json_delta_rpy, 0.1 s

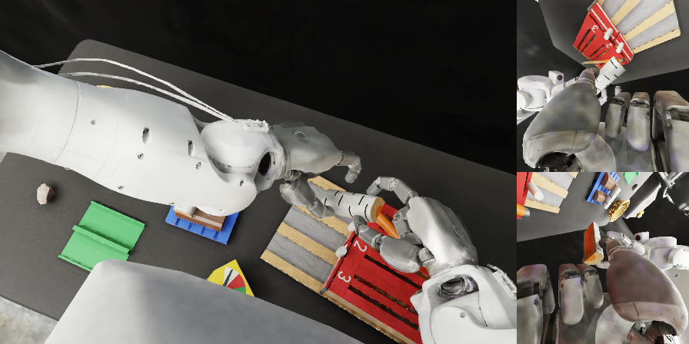R 423 -104 218, 17 72 -67, -98 22 -1, 34, tips -45 -76 195, -44 -121 195, -21 -78 98, -2 -81 93, 17 -87 81. L 433 -53 211, -12 -46 -88, 98 -20 -2, 53, tips -51 68 198, -49 131 197, -19 78 100, 0 81 94, 19 84 83. Camera 197 -11 842, 34 12 -93, 34 -94 0

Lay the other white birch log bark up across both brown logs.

{"right": {"grip": 0.19}, "left": {"position": {"x": 0.0, "y": -1.2, "z": -2.3}, "grip": 0.58}}
